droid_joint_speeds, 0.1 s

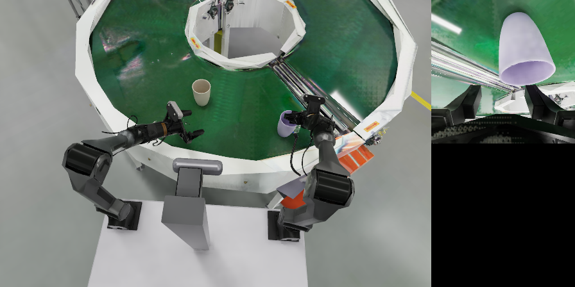R joints -13 88 -55 17 25 -17, 385 -353 145, 64 0 -77, 9 99 7, 56. L joints -17 96 -40 64 -43 -41, 335 64 146, 51 -79 -35, 84 55 -2, 85. Camera -187 -41 987, 46 2 -89, 6 -100 1

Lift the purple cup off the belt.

[0.02, 0.27, 0.15, 0.59, -0.39, -0.61, 0.35, 0.05, 0.04, -0.01, 0.05, -0.10, -0.04, 0.00]
